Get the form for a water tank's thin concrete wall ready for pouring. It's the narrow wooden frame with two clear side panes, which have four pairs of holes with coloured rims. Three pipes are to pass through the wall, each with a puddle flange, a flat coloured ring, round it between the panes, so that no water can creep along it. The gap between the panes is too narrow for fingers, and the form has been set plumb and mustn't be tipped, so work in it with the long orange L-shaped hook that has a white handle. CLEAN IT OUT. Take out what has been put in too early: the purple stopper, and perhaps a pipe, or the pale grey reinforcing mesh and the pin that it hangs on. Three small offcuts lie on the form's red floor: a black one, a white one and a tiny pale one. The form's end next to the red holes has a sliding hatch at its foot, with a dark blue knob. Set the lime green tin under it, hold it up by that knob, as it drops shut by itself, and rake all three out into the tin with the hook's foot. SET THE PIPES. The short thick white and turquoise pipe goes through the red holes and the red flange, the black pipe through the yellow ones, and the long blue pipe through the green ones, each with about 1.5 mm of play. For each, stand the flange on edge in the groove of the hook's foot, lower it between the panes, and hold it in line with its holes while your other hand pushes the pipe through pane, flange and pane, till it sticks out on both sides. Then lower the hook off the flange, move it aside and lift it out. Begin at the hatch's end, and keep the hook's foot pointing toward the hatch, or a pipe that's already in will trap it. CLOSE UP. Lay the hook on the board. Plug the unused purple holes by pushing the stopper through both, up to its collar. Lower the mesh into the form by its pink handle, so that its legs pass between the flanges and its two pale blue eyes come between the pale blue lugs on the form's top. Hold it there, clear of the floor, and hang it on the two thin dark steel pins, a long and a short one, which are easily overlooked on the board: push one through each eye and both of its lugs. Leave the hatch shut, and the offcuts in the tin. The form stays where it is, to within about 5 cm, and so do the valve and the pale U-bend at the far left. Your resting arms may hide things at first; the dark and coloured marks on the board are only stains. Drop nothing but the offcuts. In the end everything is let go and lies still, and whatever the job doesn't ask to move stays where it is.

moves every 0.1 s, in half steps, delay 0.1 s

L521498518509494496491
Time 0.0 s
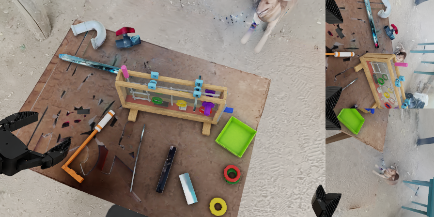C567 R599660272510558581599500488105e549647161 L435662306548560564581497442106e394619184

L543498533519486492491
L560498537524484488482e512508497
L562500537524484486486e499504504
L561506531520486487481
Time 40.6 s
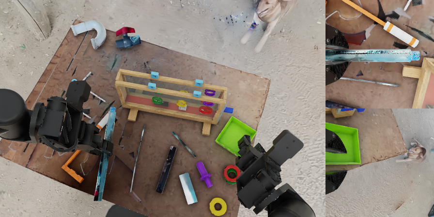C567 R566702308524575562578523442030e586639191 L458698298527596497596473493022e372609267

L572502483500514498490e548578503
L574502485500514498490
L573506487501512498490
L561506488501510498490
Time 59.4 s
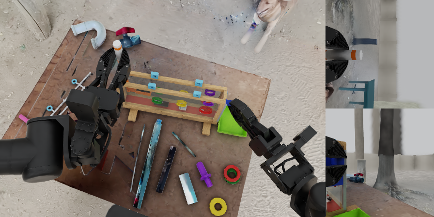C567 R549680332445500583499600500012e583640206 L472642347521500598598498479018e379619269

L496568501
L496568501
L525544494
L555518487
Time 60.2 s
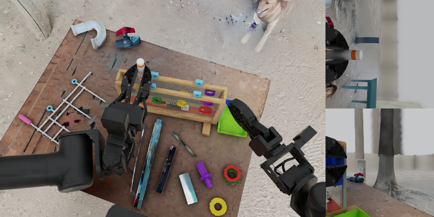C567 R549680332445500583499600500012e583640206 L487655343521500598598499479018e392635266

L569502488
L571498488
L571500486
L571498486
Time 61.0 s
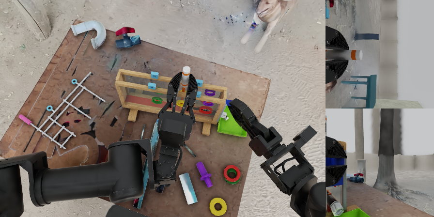C567 R549680332445500583499600500012e583640206 L515655337521500598598498479018e418648263

L571498488
L571498488
L543500492e540508489
L514500499e514504491
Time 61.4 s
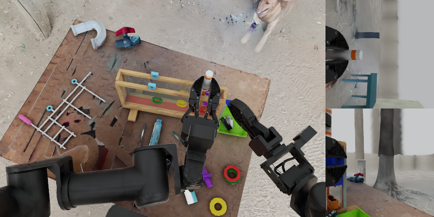C567 R549680332445500583499600500012e583640206 L529655335521500598598498479018e429651262

L479504505
L461500509
L451498511
L451496511
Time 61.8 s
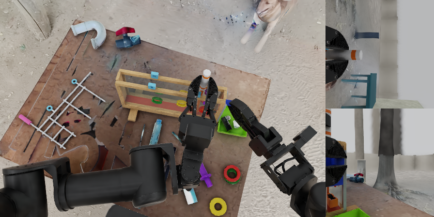C567 R549680332445500583499600500012e583640206 L525655336520500598598499480018e427651261

L470498505
L488500503
L500464500
L500428500
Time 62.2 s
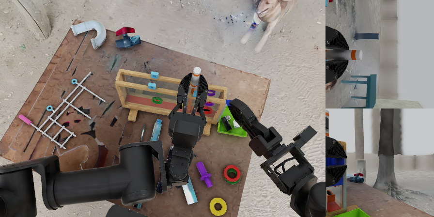C567 R549680332445500583499600500012e583640206 L520654337520501598598499480018e422650261

L500400502e503498505
L499400502e509500502
L498404500
L498404500
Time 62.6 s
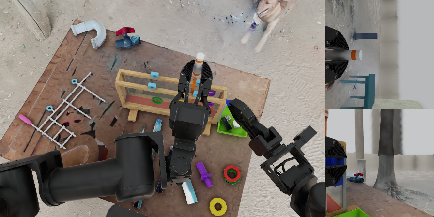C567 R549680332445500583499600500012e583640206 L520637337521501598598499480018e424649263

L500398502
L500400502e540498511
L500436502e527502502
L499476502
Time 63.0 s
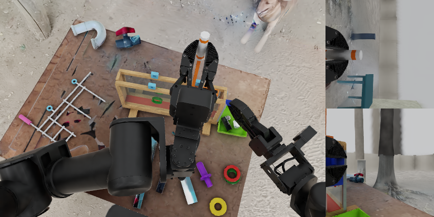C567 R549680332445500583499600500012e583640206 L520619337520500598598499480018e429649266

hold
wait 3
R500518500
R500536500
R500550500
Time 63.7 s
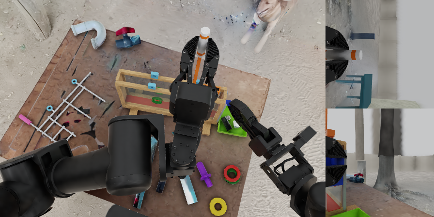C567 R549681332445499583499600501012e582640207 L520617337520500598598498480018e430649266

R500552500
R502544500
R502536500
R500522500
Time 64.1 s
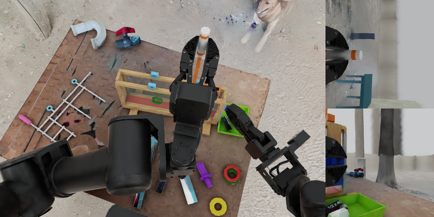C567 R549689332445499583499600501012e580641211 L520617337520500598598498480018e430649266

R500512500
R502504500498502500518
R502504500498502500519
R500502500500500500515
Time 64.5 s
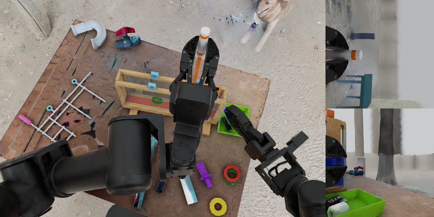C567 R549691332445500584499600500019e579641213 L520617337520500598598498480018e430649266

R500502500500500500506
hold
hold
hold
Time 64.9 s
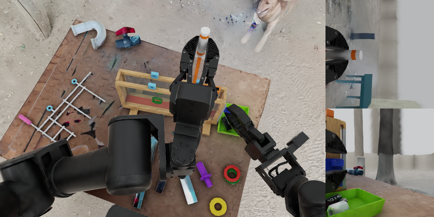C567 R549691332445500584499600500029e579641212 L520617337520500598598498480018e430649266

hold
R513500476
R530500452
R536506444496498491500
R525508449492496483500
R513504460490494476505
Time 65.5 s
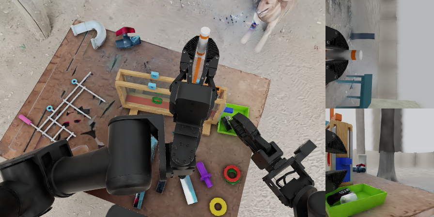C567 R553692324444504583503600498029e583640205 L520617337520500598598498480018e430649266

R508506463487494470505
R503502467486492468507
R499504467486490468505
R499504469486490466507
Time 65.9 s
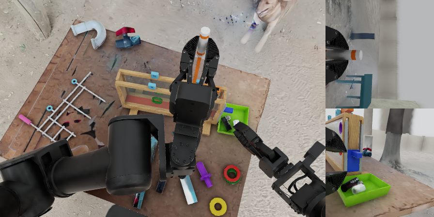C567 R554694317443524579524596488035e590636195 L520617337520500598598498480018e430649266

R499504469486490464505
R499504469486490464506
R499504469486492466500
R499504469486492466506
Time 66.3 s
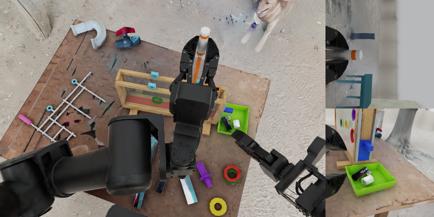C567 R553696311447547571548585480041e595631190 L520617337520500598598498480018e430649266

R499504469486490464505
R497504470484490465507
R496504472484488467505
R496502472486488466506
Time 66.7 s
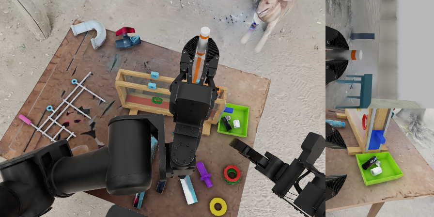C567 R553699304457567561569568474048e598627189 L520617337520500598598498480018e430649266

R498502474486490466500
R496504472486490466506
R496504472486490466505
R492502473486488466506
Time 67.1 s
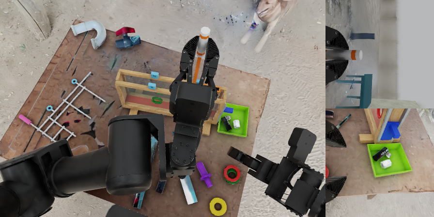C567 R554701298473582550585545472054e599626191 L520617337520500598598498480018e430649266

R490502476486488466505
R493502479487490470506
R492502481488492476505
R495500487491494479500
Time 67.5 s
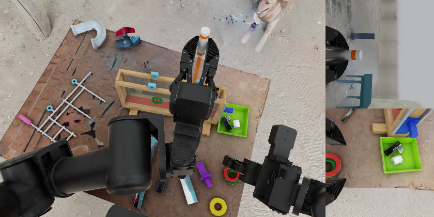C567 R553702292490592539594521474060e598627196 L520617337520500598598498480018e430649266

R494498493495494489500
R495500495496496491500
R500502492495496489500
R496502491495496487500
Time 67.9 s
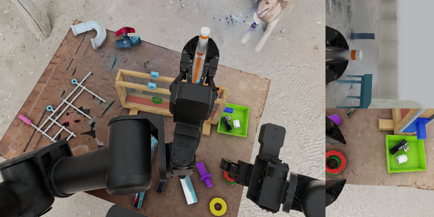C567 R553703290498594535597511476062e596629200 L520617337520500598598498480018e430649266

R500502490495496487500
R494500491493494487500
R499500494496496493500
hold
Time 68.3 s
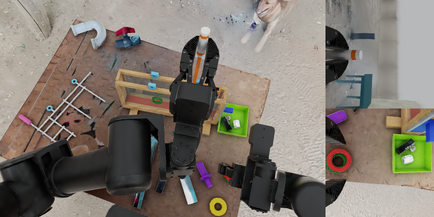C567 R552703287505595531598501479062e595630202 L520617337520500598598498480018e430649266

R504500501
hold
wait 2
R500510502
R499520504
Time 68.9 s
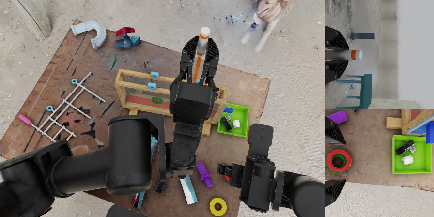C567 R552703288506595531598501479062e594630203 L520617337520500598598498480018e430649266

R496528501
R495528497
R497526497
R497524497
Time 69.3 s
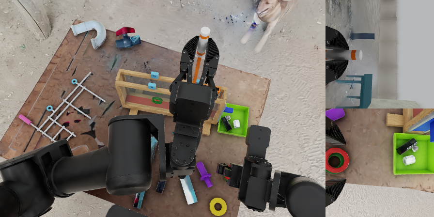C567 R553708288506595531598501479062e594631203 L520617337520500598598498480018e430649266

R497516497
R495508497
R496504501500500500460
R496502501500500500460
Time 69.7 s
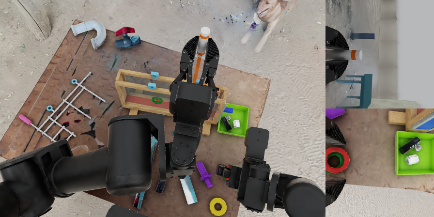C567 R552710288506595531598500479058e593632203 L520617337520500598598498480018e430649266

R498502499498502500460
R498502499498502500460
R498502500500500500460
R500502500500500500460
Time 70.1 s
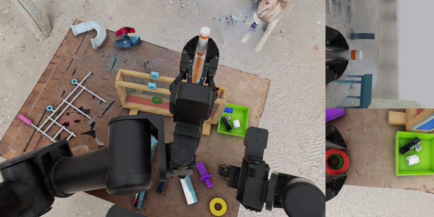C567 R552710288506595531598500479049e593632203 L520617337520500598598498480018e430649266

hold
hold
R497468503506500499490
R494434510514500497490
R487426522526500496490
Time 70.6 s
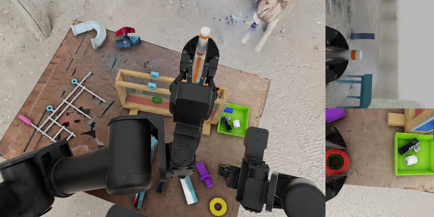C567 R552706288507594533598500479049e593632202 L520617337520500598598498480018e430649266

R484440526534500494490
R476452522536498494490
R476452522537498493490
R476454520537498493490
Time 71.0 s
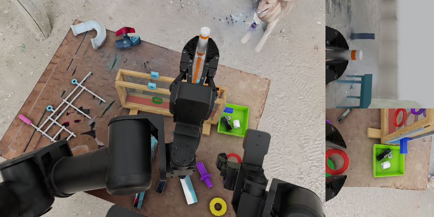C567 R549694295512583554598500478049e594632196 L520617337520500598598498480018e430649266

R473458518536498494490
R472460519536498494490
R472460519536500494490
R469460517536500496490
